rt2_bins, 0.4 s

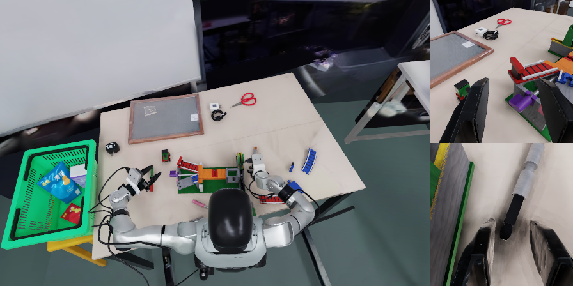R 348 -129 18, 69 10 -72, 14 -99 -1, 32. L 268 291 175, 74 -65 -17, -66 -75 1, 42. Camera -153 31 1095, 51 2 -86, -1 -100 -2

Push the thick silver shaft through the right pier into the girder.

0 132 129 123 128 128 128 156 128 128 128 128 128 128 123
